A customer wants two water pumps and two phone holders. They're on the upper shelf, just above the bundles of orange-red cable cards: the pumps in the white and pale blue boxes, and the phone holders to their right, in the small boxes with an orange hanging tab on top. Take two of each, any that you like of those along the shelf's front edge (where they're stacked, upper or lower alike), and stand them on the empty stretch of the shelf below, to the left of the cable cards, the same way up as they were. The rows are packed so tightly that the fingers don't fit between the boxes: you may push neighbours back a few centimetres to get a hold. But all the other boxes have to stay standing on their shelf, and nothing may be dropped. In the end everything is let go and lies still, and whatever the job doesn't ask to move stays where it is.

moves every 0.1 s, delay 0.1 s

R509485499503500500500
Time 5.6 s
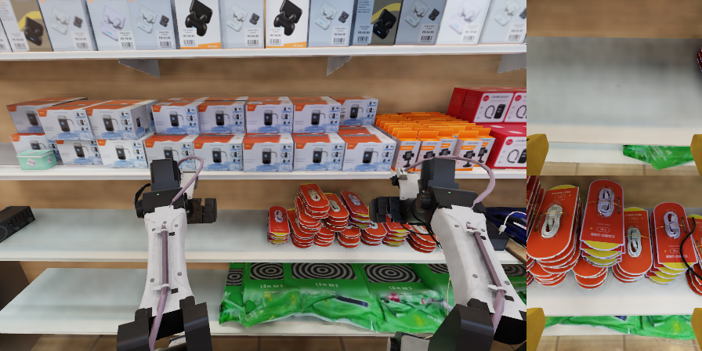C524 R590594398502557582600499498094 L450594400500554584600499501094

R518470499506500500500
R527447499511499499500
R529433500515496499500
R528429499516494499500
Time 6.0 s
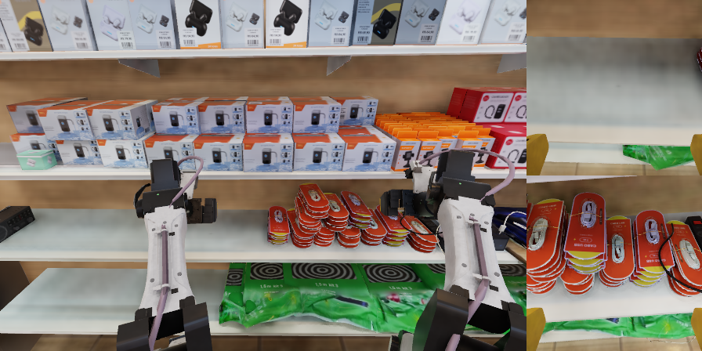C524 R599585397507553584600500492094 L450594400500554584600499501094

R525430499517492499500
R522433500516491498500
R519437500515491499500
R509454500512492499500
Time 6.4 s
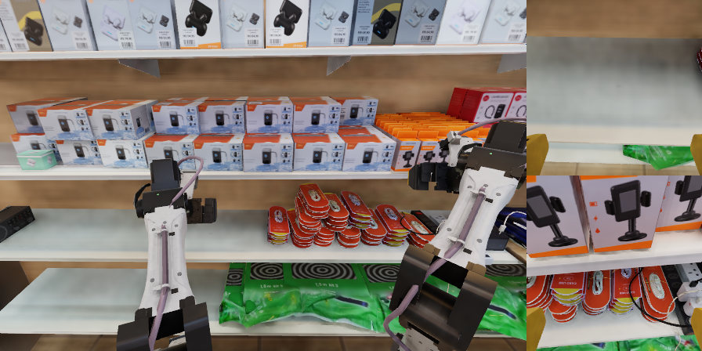C524 R612565396508541591600500491094 L450594400500554584600499501094

R501470501509493499500
R494481499506494499500
R495486499504496499500
R497491500503497499500
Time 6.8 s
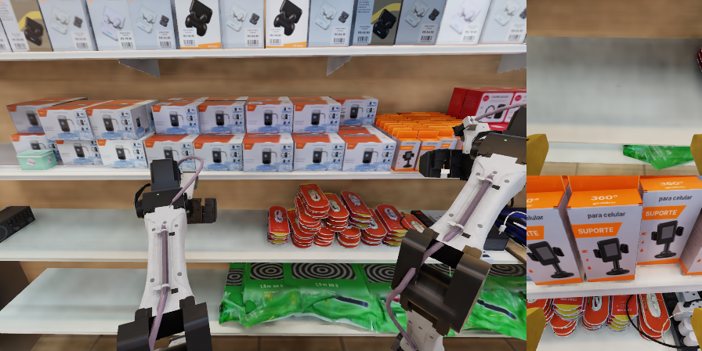C524 R614558396504535594600501495094 L450594400500554584600499501094

R498492500502497499500
R499493500502498499500
R499493499
R499494499
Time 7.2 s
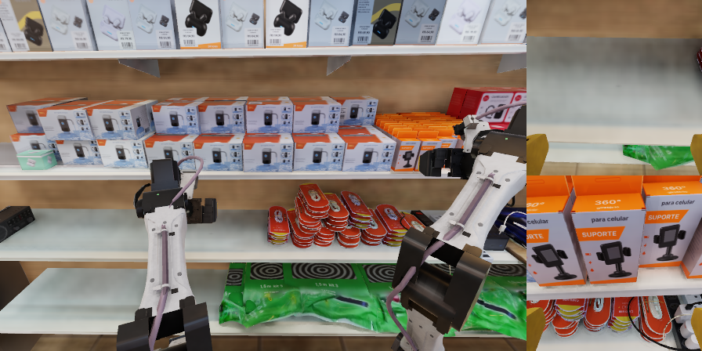C524 R614557396503534594600501496094 L450594400500554584600499501094

R499495499
R499496500
hold
hold
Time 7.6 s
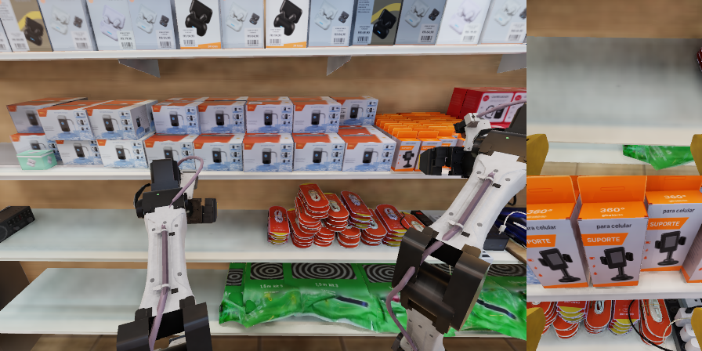C524 R613556396502533594600500497094 L450594400500554584600499501094

hold
hold
R499508513
R497514524
R496524529498501503500
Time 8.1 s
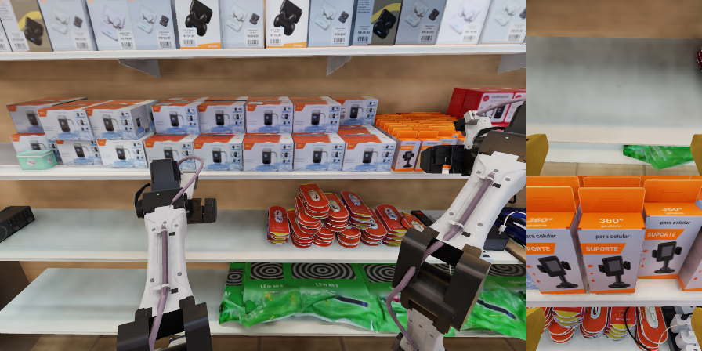C524 R614554398502530595600496499094 L450594400500554584600499501094

R499526522495503505500
R501520518495504505500
R502514518497504504500
R503515519497504504500
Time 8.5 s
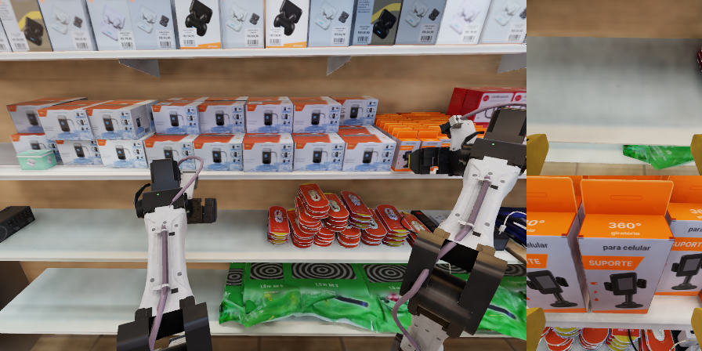C524 R612557405501530595600496500094 L450594400500554584600499501094

R503515517496504505500
R503515515495504504500
R503512513496503504500
R502508512497503503500
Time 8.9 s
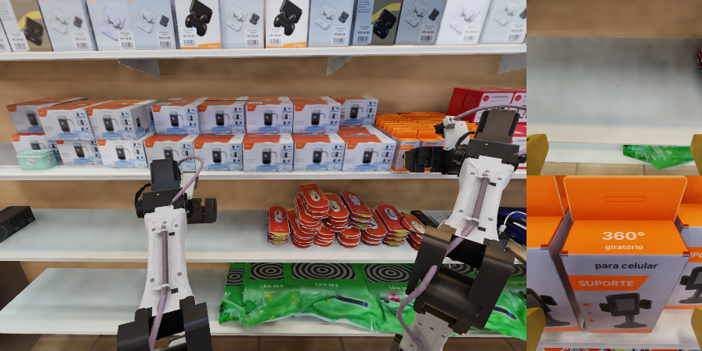C524 R612559410501532595600498499094 L450594400500554584600499501094

R501505511498503502500
R501504511499502501500
R502504510
R502504508499502501500
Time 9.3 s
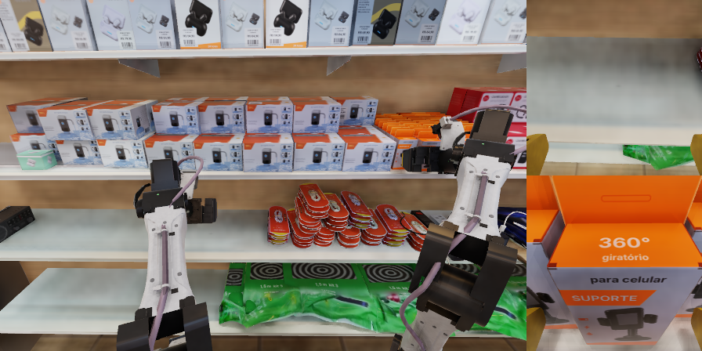C524 R612560413501532595600499500094 L450594400500554584600499501094

R501504506498503502500
R501504505498503502500
R501504505498502502500
R501504504498502502500
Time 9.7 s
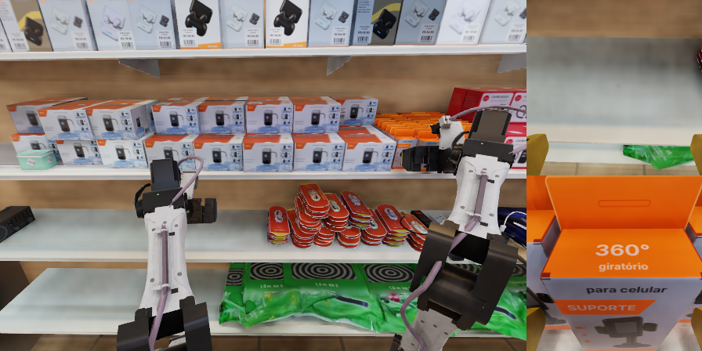C524 R613560414501532595600499499094 L450594400500554584600499501094

R501504503498502502500
R500504502
R501504502
R501503501
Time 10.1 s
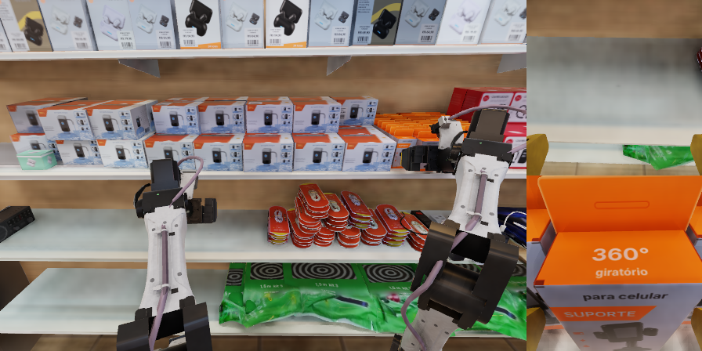C524 R613560414502532595600500498094 L450594400500554584600499501094

R501503501
R500502500
R500502500
R500502500
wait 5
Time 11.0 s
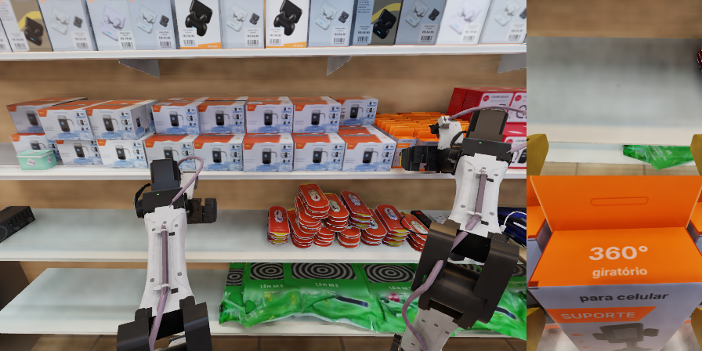C524 R613561414502533594600500497094 L450594400500554584600499501094

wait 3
R500501498 L499495498502504504500
R500501495 L499489497504508508500
R500501496500500499460 L500483495506513512495
R500500496501500499460 L503476493509517515495
R501491490501500499465 L505470492511520518495
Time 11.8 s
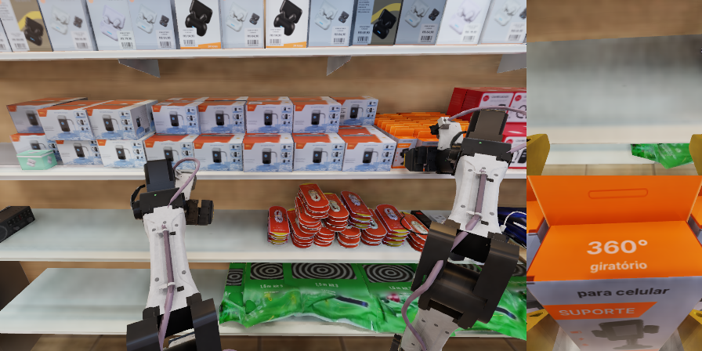C524 R613562414503534594600501497065 L448593399500553585600506497091

R500482483501499499484 L507464492513522519500
R498480470502499499489 L509463493514521519500
R499480461505498498490 L511465494513519518500
R495480454506497496490 L511468494512518516500
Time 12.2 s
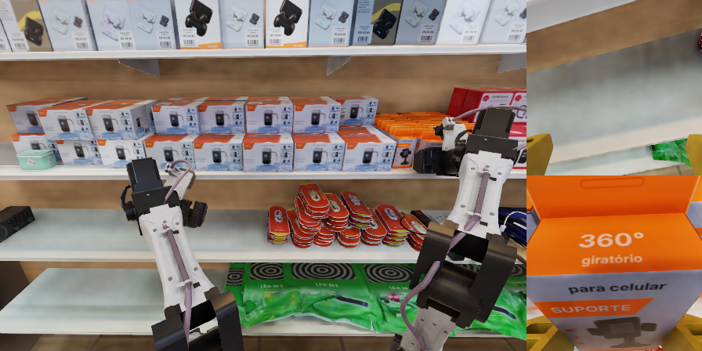C524 R614562409504539592600503494049 L446588398505547588596521483088

R480490460506496496490 L510467494513517516494
R466501471506494495490 L509468494513516517494
R463511480505494497490 L509470494512516516500
R466516488504496498490 L509470494512515516500
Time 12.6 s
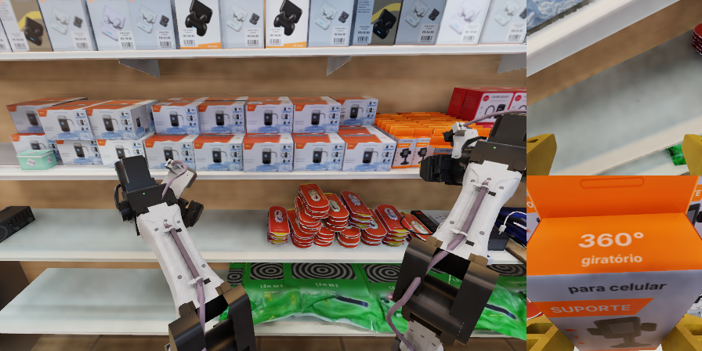C524 R610563398505537593600502494049 L446583396510540591590536474083

R466520495502497498490 L509470494512515516500
R467524497 L509471494512514516500
R469524497 L509471494512514516494
R471524496501504501490 L508472495512514516494
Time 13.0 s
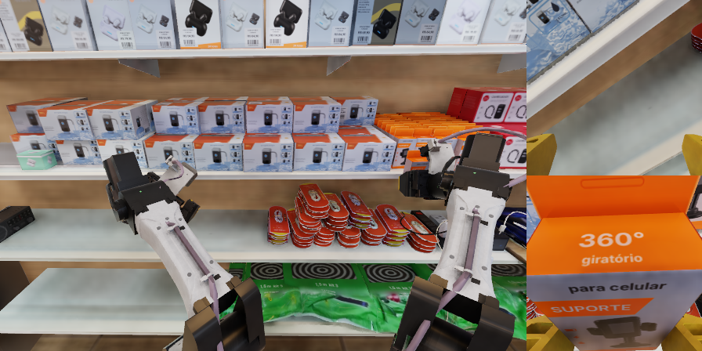C524 R597571397500536593600499501049 L446577394514533593580551470082

R472524496501505501490 L507473495512514515500
R474523497501506501490 L507474496512513516500
R475520497501507501490 L507474496512513516500
R477520499501508502490 L507474496512513516500
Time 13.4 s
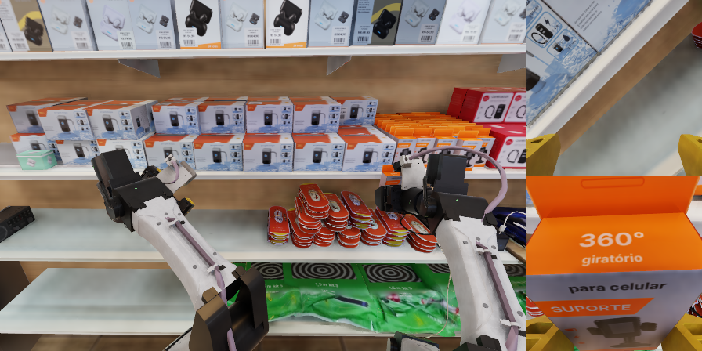C524 R583580397496536593600498505049 L445572393519527594570564468078

R478519499501509502490 L506473497513513517494
R478517499502510502490 L506474497513512517494
R479514499503510502490 L506475497513512517500
R479512500503511502490 L505474498514511517500
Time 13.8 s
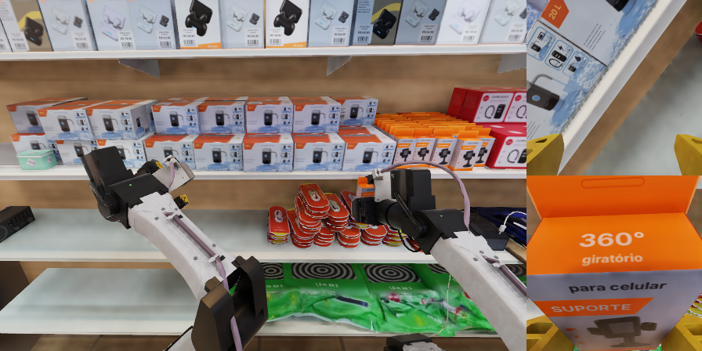C524 R569589398495539592600497507049 L444568393523521595557576469073

R479511501503511502490 L505474498514511517500
R477511503503511502490 L505476498513511516500
R476513504502510502490 L504477498512511515494
R475511503503510503490 L504476498513510516494
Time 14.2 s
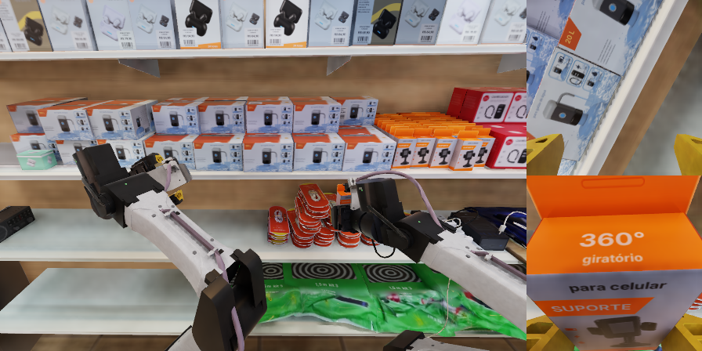C524 R557595398496539592600496506049 L443563394528514595542587475071

R474509503503509503490 L504476497513509517500
R473508503503508504490 L505478497512509515500
R472508504503508504490 L504480497512509515500
R470507503504507504490 L504481497512509514500
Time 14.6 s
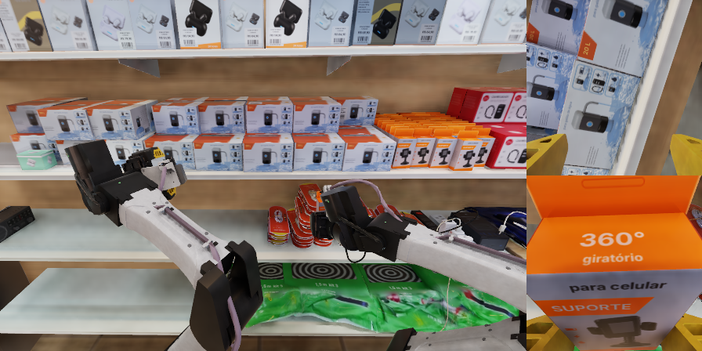C524 R544601400499540592600494503049 L441558394532507594525596484067

R469505503504506505490 L503485497510508512494
R469502504504506506490 L502490498508508508494
R467500505504506506490 L501491499507508506500
R464495505505505507490 L500493505503506500500
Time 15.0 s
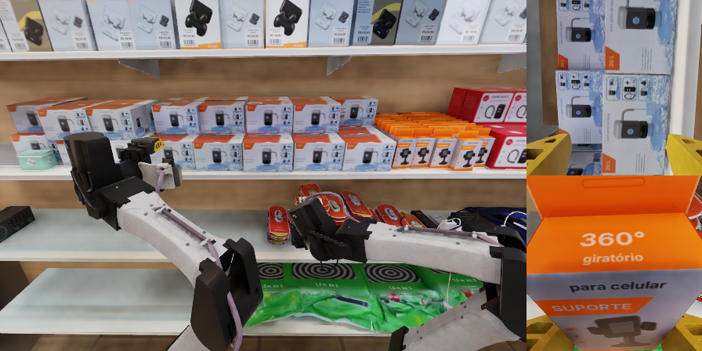C524 R531609400502541591600491502049 L441551394537499593499600501062

R463493506505505508490 L500494510498505493500
R463493506505504508490 L499491514498503495500
R463494506505504508490 L502487510
R462495506504504508490 L502487506
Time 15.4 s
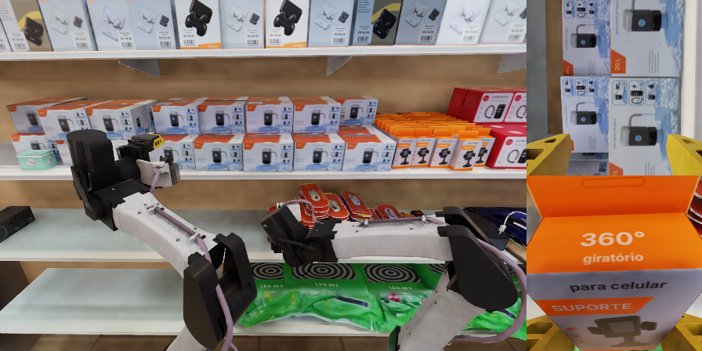C524 R518613402503540592600491501049 L440550397543498590502600501062

R461496506504504508490 L504488501503500503500
R461496509504504508490 L505489500503500503500
R462498512504503507490 L504491500
R462498515504503507490 L503494500
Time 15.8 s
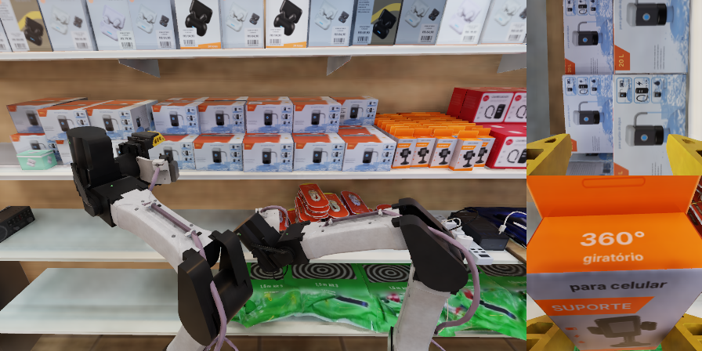C524 R504618403503540592600491501049 L440549398543497590500600503062

R468499523504503507490 L503494500
R472499530503503506490 L503494499
R478500535502502505490 L502494499
R484500542502502504490 L502496499
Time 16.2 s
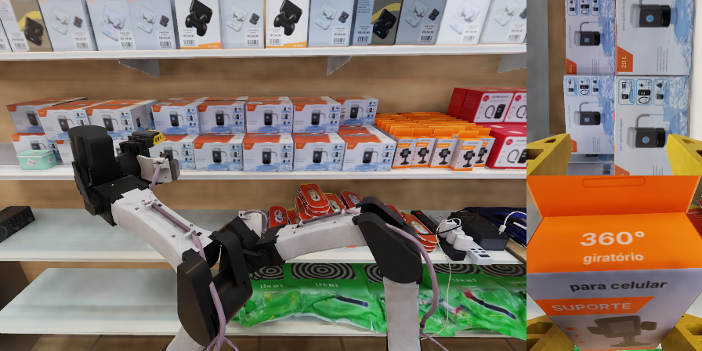C524 R493623409502538593600495500049 L440548398543497590501600502062

R489501546502501503490 L501498499
R490502548
R490506545
R490507541
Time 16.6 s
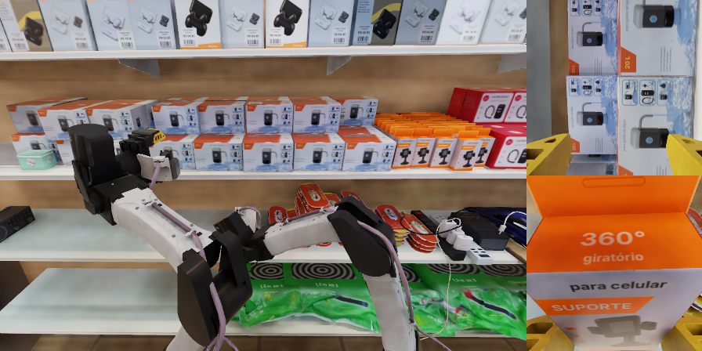C524 R489627422504537593600497497049 L440547398542497590501600503062

R491506535
R492503531
R494496523
R497497516501499503490
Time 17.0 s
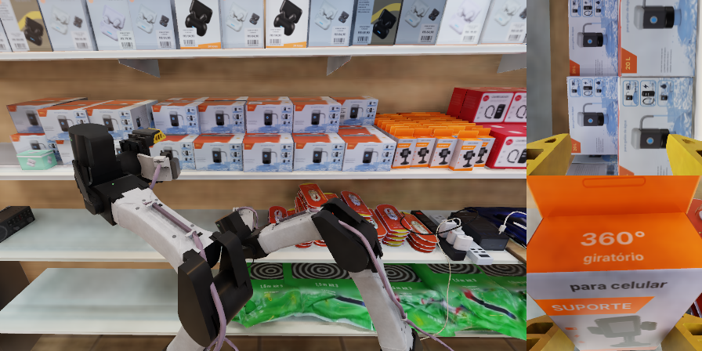C524 R487633431504538593600495498049 L441547398542497590501600503062

R498498512501500503490
R499500511501500503490
R500502511501500503490
R500501511502500503490
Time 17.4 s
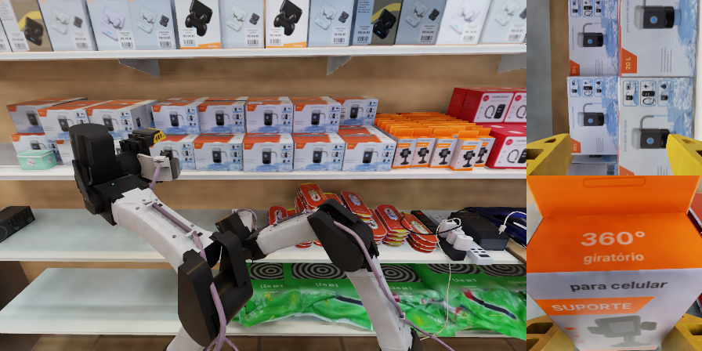C524 R486635432503538592600495499049 L441547398542497590501600503062

R502502510
R504505510
R506507509
R506507508
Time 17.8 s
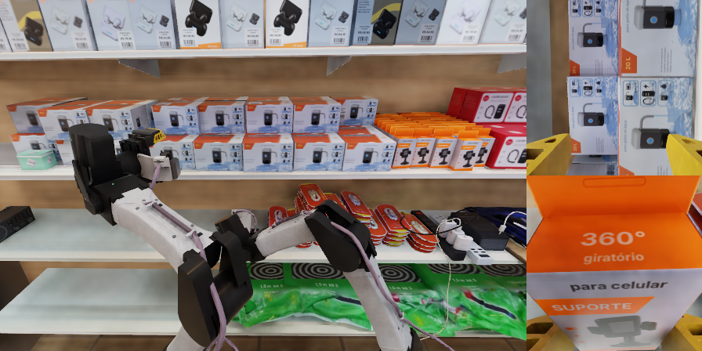C524 R484636433502536593600497499049 L441547398542497590501600503062

R506506507
R506504507
R506503507
R506502507
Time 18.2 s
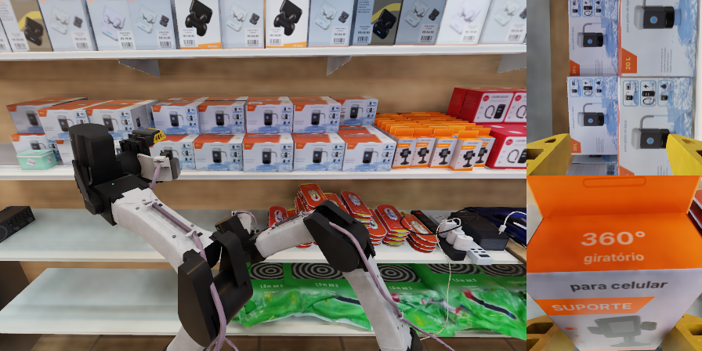C524 R484637433502536593600497499049 L441547398542497590501600503062

R505502506
R503502503
R501502501
hold
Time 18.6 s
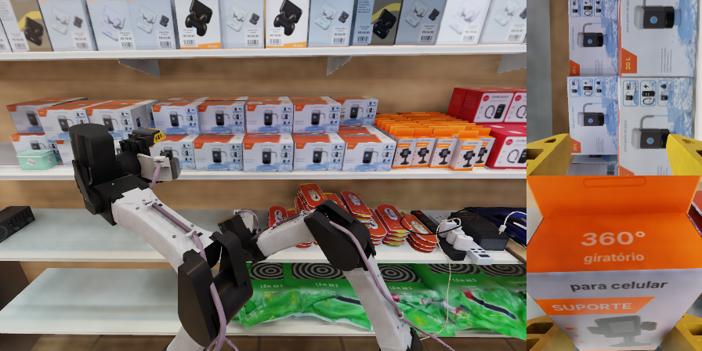C524 R486637435503536593600498498049 L441547398542497590501600503062

hold
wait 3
R500501500499500500540
R500500500499500500540
R498495486500500500530
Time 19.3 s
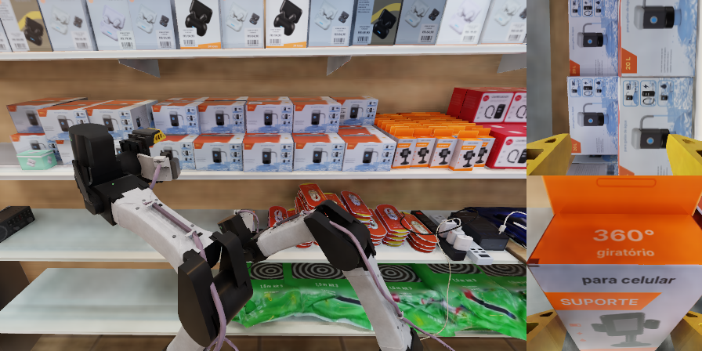C524 R486637435502536593600497499075 L441547398542497590501600503062

R496490471500501501507
R495484462
R501469458504501505500
R510463457505501506500
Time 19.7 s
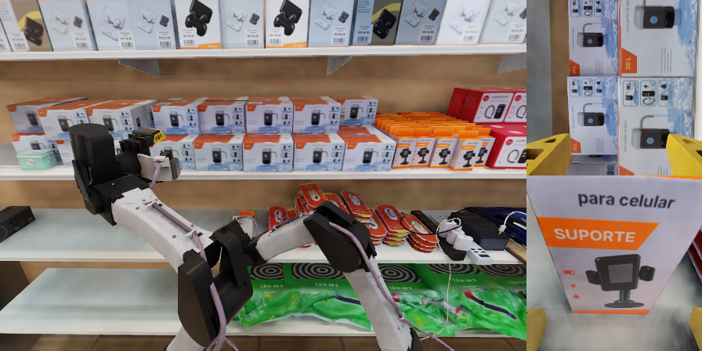C524 R487641428504540591600492499093 L441547398542497590501600503062

R518460463506503506500
R526459470506503507500
R531462473506503507500
R535464475506503507500
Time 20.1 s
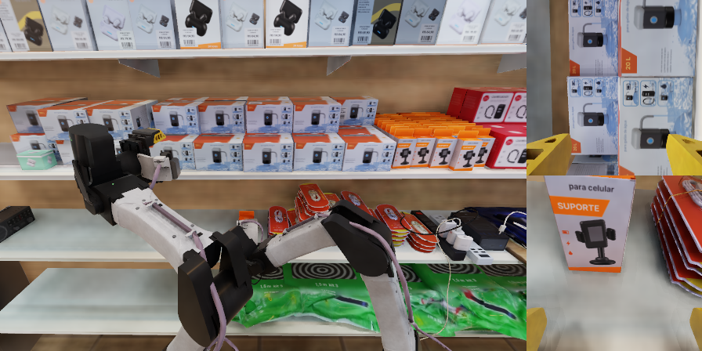C524 R493636417503540592600492500093 L441547398542497590501600503062

R534465477507503507500
R534466476507502507500
R535467477506502506500
R536468479505501505500
